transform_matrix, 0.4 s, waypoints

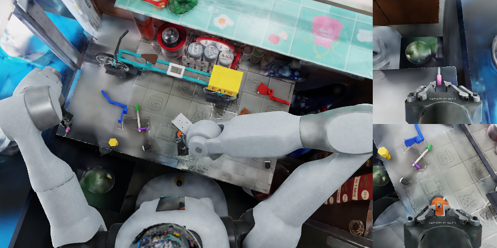R 307 -40 147, 20 19 -96, 70 -72 0, 18. L 385 434 14, -32 13 -94, 37 93 0, 18. Camera 160 -41 1182, 17 -1 -98, -6 -100 0
right matrix: 0.690 0.696 0.197 0.307 0.670 -0.718 0.189 -0.040 0.273 0.002 -0.962 0.147; gripper: 0.018
left matrix: -0.873 0.368 -0.319 0.385 0.345 0.930 0.127 0.434 0.344 0.000 -0.939 0.014; gripper: 0.018

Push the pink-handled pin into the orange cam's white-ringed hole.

right matrix: 0.690 0.696 0.198 0.307 0.671 -0.718 0.188 -0.040 0.273 0.003 -0.962 0.147; gripper: 0.004
left matrix: -0.874 0.367 -0.319 0.385 0.345 0.930 0.126 0.433 0.343 0.000 -0.939 0.019; gripper: 0.000
